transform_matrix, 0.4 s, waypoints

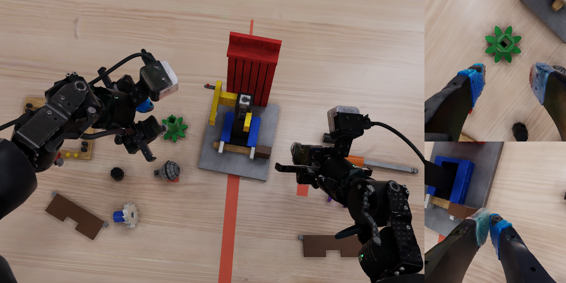R 343 -102 54, 56 45 -69, 17 -88 -44, 0. L 364 128 80, 28 -42 -86, -82 -58 1, 38. Camera 45 9 909, 33 3 -94, 9 -100 0
right matrix: 0.809 0.171 0.562 0.343 -0.128 -0.883 0.452 -0.102 0.574 -0.437 -0.693 0.054; gripper: 0.000
left matrix: 0.504 -0.817 0.281 0.364 -0.703 -0.577 -0.416 0.128 0.502 0.012 -0.865 0.080; gripper: 0.038

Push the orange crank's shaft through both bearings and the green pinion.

right matrix: 0.734 -0.036 0.678 0.346 -0.086 -0.995 0.041 -0.160 0.673 -0.089 -0.734 0.062; gripper: 0.041
left matrix: 0.507 -0.812 0.290 0.364 -0.696 -0.584 -0.418 0.128 0.508 0.011 -0.861 0.080; gripper: 0.039
